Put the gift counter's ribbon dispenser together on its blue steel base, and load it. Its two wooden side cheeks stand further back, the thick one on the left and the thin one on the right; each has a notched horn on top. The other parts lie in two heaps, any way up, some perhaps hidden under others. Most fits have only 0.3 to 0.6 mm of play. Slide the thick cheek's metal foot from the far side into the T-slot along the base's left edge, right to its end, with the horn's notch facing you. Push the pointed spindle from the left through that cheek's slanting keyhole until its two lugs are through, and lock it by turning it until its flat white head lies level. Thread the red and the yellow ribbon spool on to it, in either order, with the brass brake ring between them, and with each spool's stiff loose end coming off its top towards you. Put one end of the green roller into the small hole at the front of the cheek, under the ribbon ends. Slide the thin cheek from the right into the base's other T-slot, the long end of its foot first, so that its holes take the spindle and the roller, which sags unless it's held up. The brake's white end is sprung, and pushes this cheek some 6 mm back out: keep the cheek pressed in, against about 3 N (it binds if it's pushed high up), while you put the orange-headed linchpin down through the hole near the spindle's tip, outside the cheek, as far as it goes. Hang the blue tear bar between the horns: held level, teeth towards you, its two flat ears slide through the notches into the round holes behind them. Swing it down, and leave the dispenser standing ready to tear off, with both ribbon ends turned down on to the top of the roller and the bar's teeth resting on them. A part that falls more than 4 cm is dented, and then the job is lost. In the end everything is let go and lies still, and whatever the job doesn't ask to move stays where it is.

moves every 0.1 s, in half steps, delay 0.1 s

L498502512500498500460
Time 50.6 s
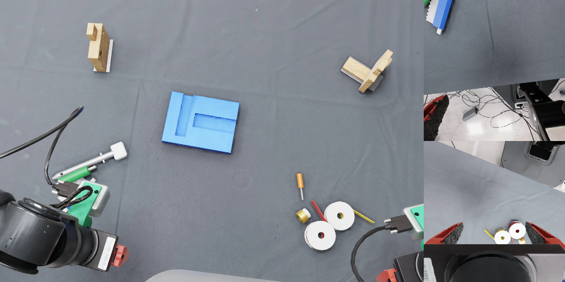C576 R577685242498599490402495478098 L455685254506600496596493472098

L495504523500496500460
L496504531500494502473
L494504531500492502492
L492504529500494502500
L492506529498494502500
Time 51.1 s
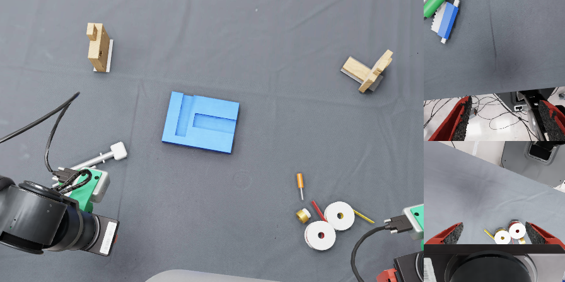C576 R577685242498599490402495478098 L455686260506600497596494474058

L491504525498494500500
L493504525
L491504525500494500500
L492506527500494502500
L492506529
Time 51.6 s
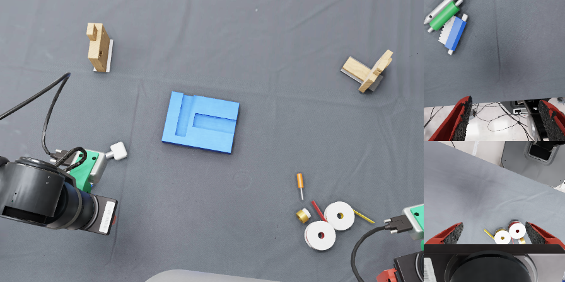C576 R577685242498599490402495478098 L454687267505600497597494477057

L494504531
L494506529498496500500
L494506529498494500500
L493504525
L495504523
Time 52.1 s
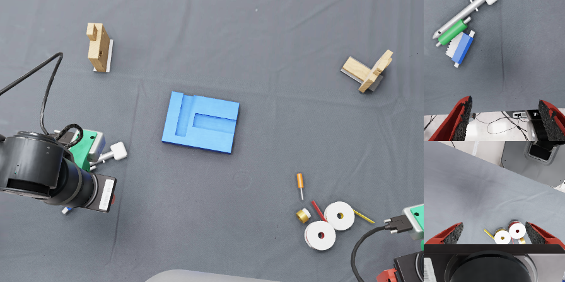C576 R577685242498599490402495478098 L454688274505600498598495479057

L496504527
L498506529498496502500
L498506529
L498506527
L498506527
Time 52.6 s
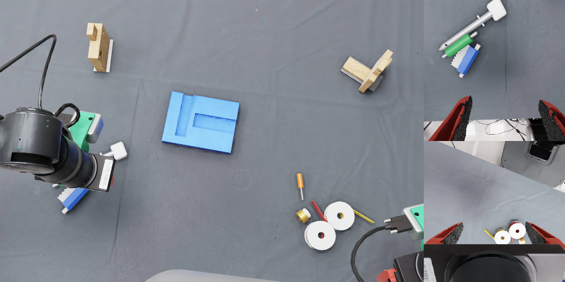C576 R577685242498599490402495478098 L453689282504600498598495482057

L498506527
L497504523
L497504523
L497506525500498500500
L498506527
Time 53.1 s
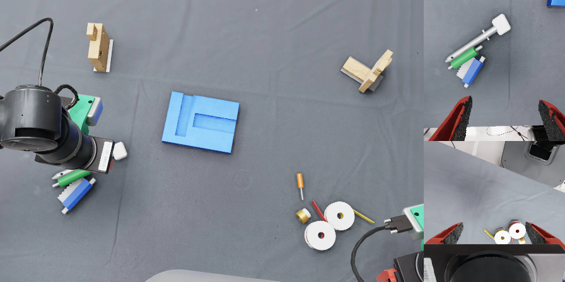C576 R577685242498599490402495478098 L452689288504600498598496482057

L498506529
L498506529
L498506529
L498506529
L497506523
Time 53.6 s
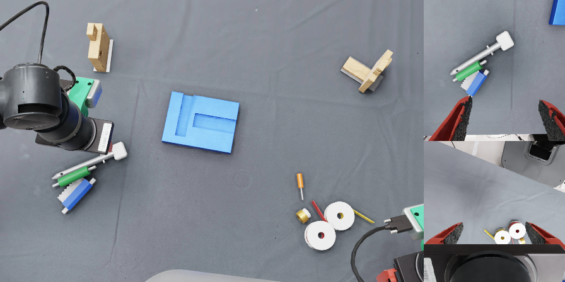C576 R577685242498599490402495478098 L451690296504600499598496482057

L499506522
L497506525
L498506527
L498508527498498500500
L498508527
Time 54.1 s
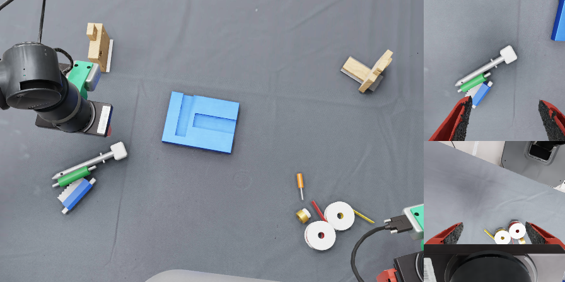C576 R577685242498599490402495478098 L450691303504600499598496482057

L500506526
L500506526
L499506522
L499506522
L499506524
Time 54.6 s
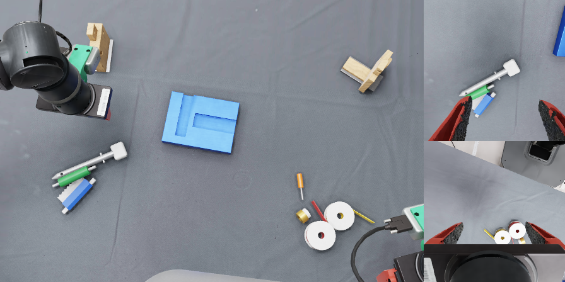C576 R577685242498599490402495478098 L450692310503600499598497483057

L500508526500498500500
L500508526
L498508527
L498508529
L498508529
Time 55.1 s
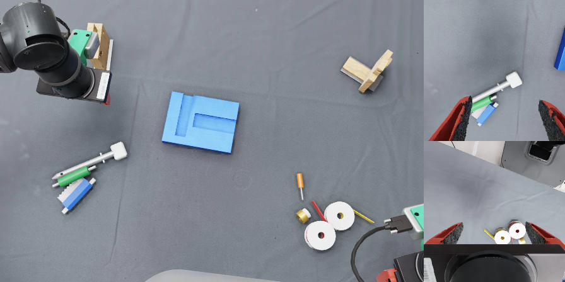C576 R577685242498599490402495478098 L449693317503600499599497483057

L499506524
L499506522
L499508524498498502500
L500508526
L500508526
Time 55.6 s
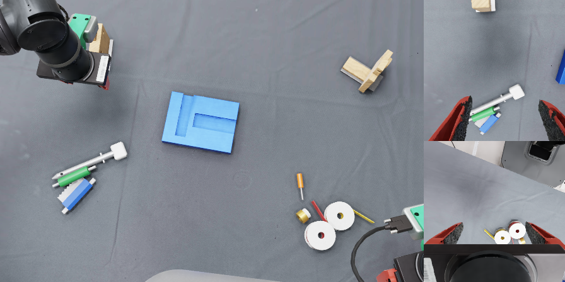C576 R577685242498599490402495478098 L449693324503600500599497484057

L498508527
L498508527
L500508526
L499508520
L501508520500498500500
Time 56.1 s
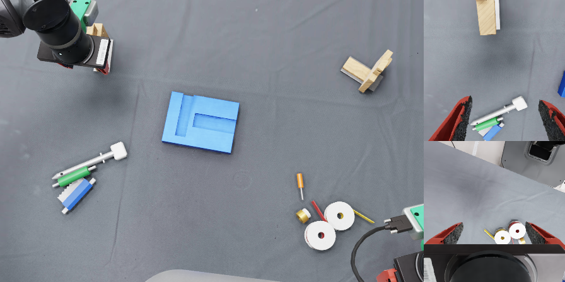C576 R577685242498599490402495478098 L448694331502600500599498484057

L499508522
L500508526
L498508529500496500500
L500508528
L500508526
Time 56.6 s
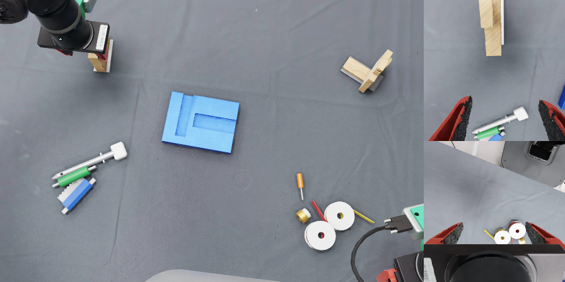C576 R577685242498599490402495478098 L447695338502600501599498486057

L501508524
L503508520498498500500
L504506512
L503506510498498500500
L500508512
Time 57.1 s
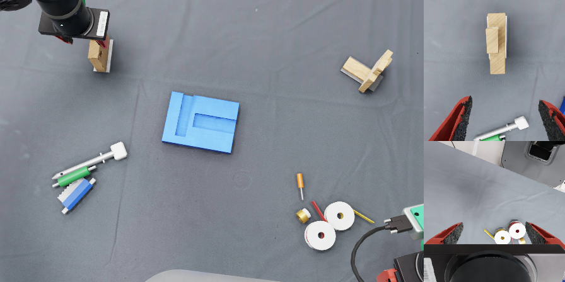C576 R577685242498599490402495478098 L447696344501600501599499487057

L498508512498496500500
L499506510
L501506510
L501506510500498500500
L501506508
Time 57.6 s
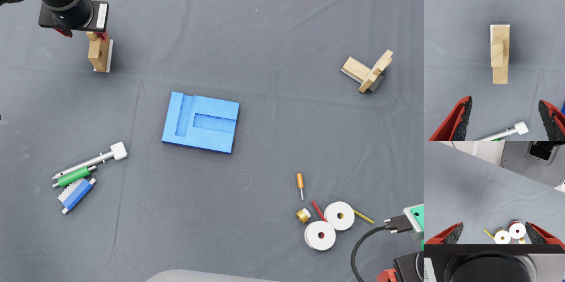C576 R577685242498599490402495478098 L446696347501600501599499489057

L499506508
L499506506
L499506506498498500500
L501506506
L501506504
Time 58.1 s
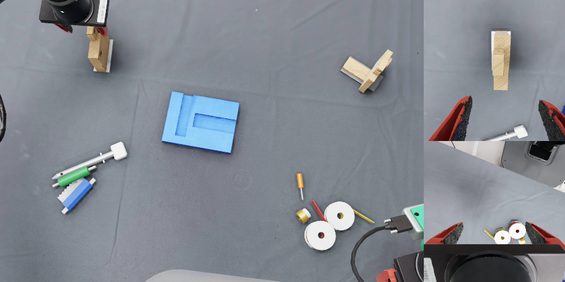C576 R577685242498599490402495478098 L446696350500600501600500491057

L500506502
L498506500498498500500
L498506500
L500506500
L500506502
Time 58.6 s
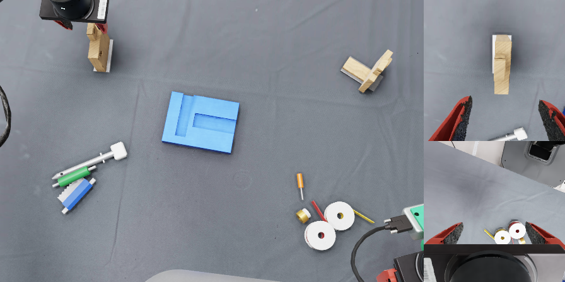C576 R577685242498599490402495478098 L446697351500600501600500491057

L500506502
L500506500
L500506500498498500500
L498506500
L498506502
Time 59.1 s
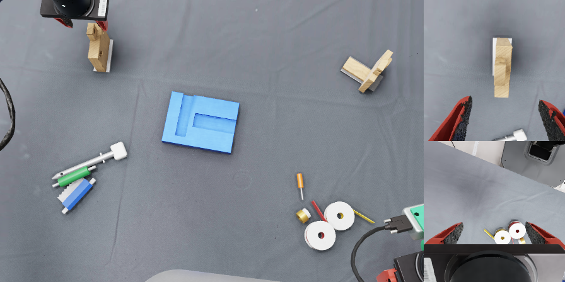C576 R577685242498599490402495478098 L446697353500600501600500492057

L498506500
L500506498
L499504496
L499504496
L499504496
L499506496
L500504498
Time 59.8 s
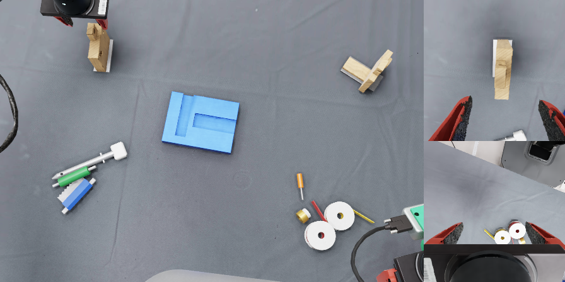C576 R577685242498599490402495478098 L446697353500600501600500492057

hold
hold
hold
L500512500
L498524498
L500534498
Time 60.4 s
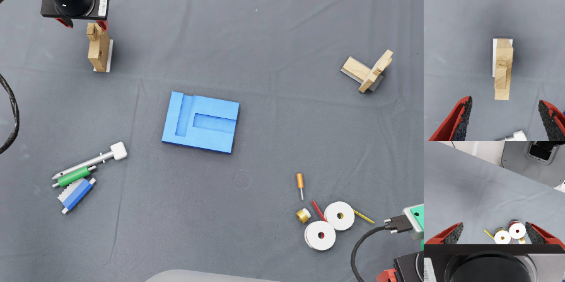C576 R577685242498599490402495478098 L446699353500600500600500492057

L500534498
L500534500
L500532500
L500526500
L500524500
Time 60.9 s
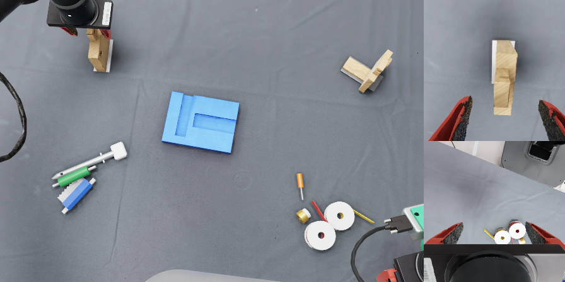C576 R577685242498599490402495478098 L446706352500600500600500493057

L500526502
L500530500
L500530500
L500528500
L500522500
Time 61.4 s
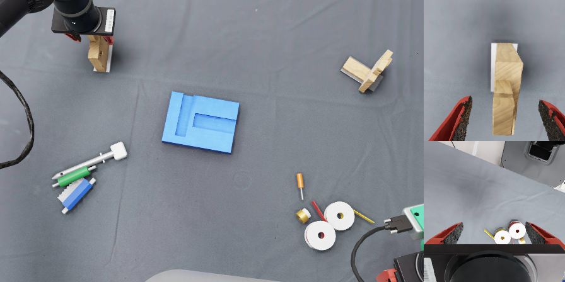C576 R577685242498599490402495478098 L445712352500600500600500493057

L502520500
L500518502
L500518502
L500516500
L500514500
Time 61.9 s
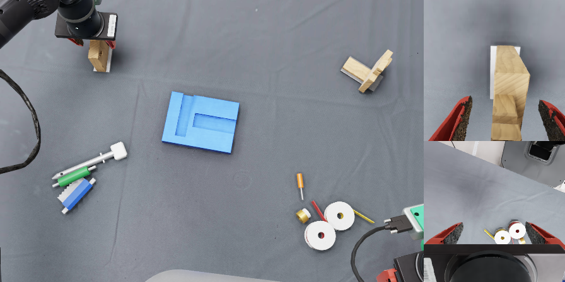C576 R577685242498599490402495478098 L446717352500600500600500493057

L500512502
L500508502
L500504502
hold
hold
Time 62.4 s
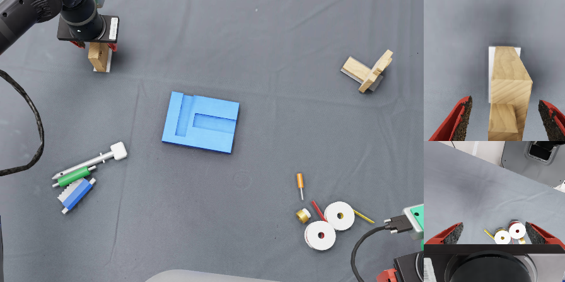C576 R577685242498599490402495478098 L446719352500600500600500493057

hold
L500500502502500500460
L500500502502500500460
L498500500500500500460
L500500498500502500477
L500500498500500500482
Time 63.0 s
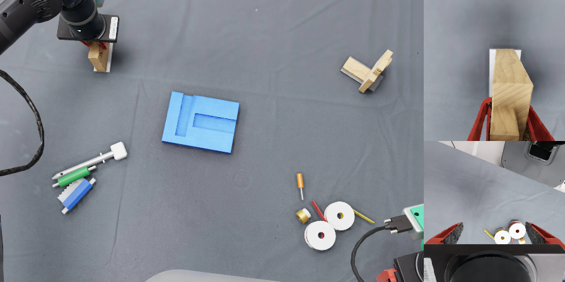C576 R577685242498599490402495478098 L446719353500600501600500492020

L500500500500500500482
L502500500500500500482
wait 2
L498488498
L496476499
L492468501
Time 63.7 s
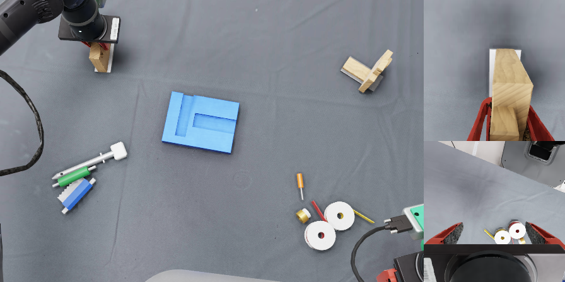C576 R577685242498599490402495478098 L447719352500600501600500491020

L489470506
L491478509
L495486507
L497490504
L497490504
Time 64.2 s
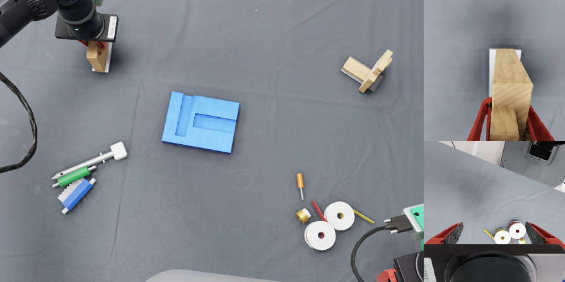C576 R577685242498599490402495478098 L446716352500600500600500491020

L497490504
L497492504
L498494502
hold
hold
hold
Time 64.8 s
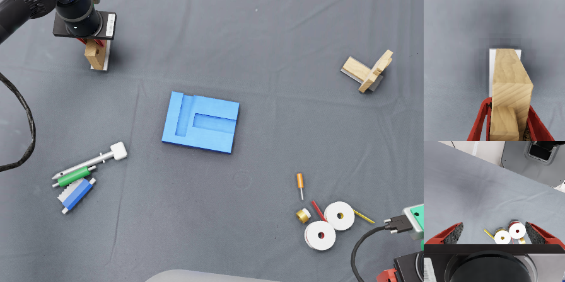C576 R577685242498599490402495478098 L445715352500600501600500491020

hold
L514502498500516500490
L524504497500530500490
L524504497500524500490
L524504495500526500490
L526504495500536500490
L526506495500542500490
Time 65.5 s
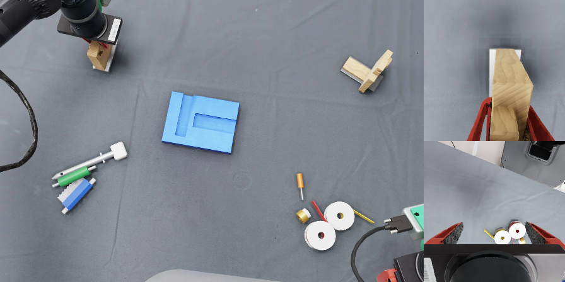C576 R577685242498599490402495478098 L448715352501600501596500472020

L526506495500542500490
L527506492500540500490
L527506492500540500490
L527506492498540500490
L527506492498540500490
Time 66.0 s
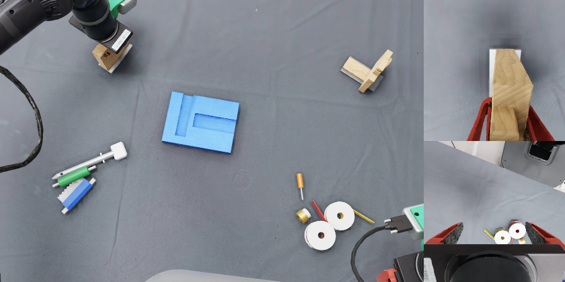C576 R577685242498599490402495478098 L453714351501600501580500440020

L527506492500540500490
L527506492500540500490
L525508493500540500490
L527508492500540500490
L529508492500540500490
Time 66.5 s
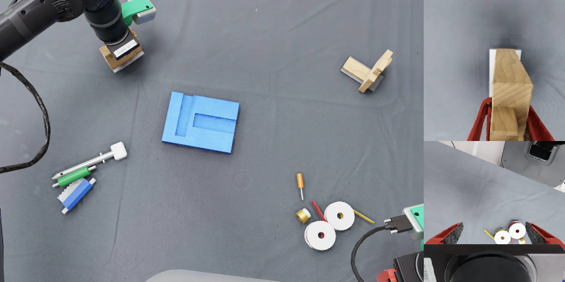C576 R577685242498599490402495478098 L458714350501600501554500416020

L529506492500540500490
L527506492498540500490
L527508492498540500490
L529508492500540500490
L527506492500540500490
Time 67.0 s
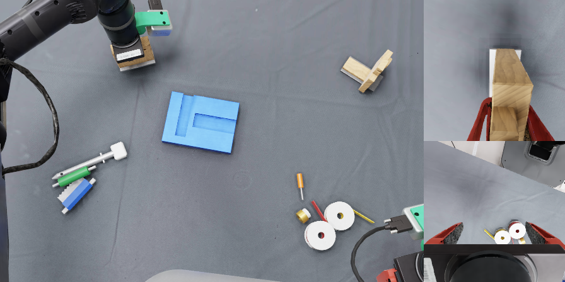C576 R577685242498599490402495478098 L463715349501600500521500402020

L525506493500540500490
L527506492500540500490
L529506492500540500490
L529508490500540500490
L529508490500540500490
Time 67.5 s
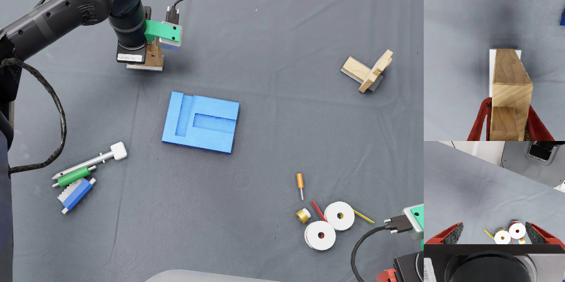C576 R577685242498599490402495478098 L468715348501600500487501401020

L529508490500540500490
L527506492500540500490
L529506490500540500490
L529506490500540500490
L529506490498542500490
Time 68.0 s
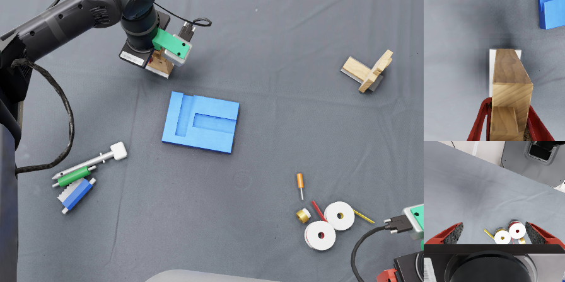C576 R577685242498599490402495478098 L473715347502600501454501411020

L529508492498542500490
L529508492500538500490
L525508493500538500490
L523508493500540500490
L525508493500540500490
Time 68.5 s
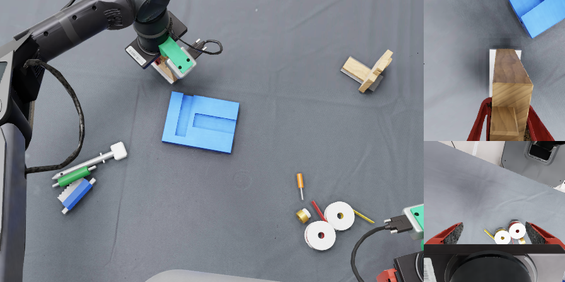C576 R577685242498599490402495478098 L478715345502600500425501434020

L527506492500540500490
L527506492500538500490
L527508492500536500490
L518508496500524502490
L515508494500522502490
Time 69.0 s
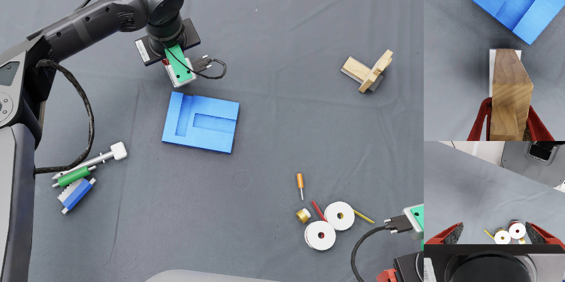C576 R577685242498599490402495478098 L483715344502600500408502462020

L517506494500526500490
L517506494500524500490
L519506493500522500490
L519506493500524500490
L517506494500522500490
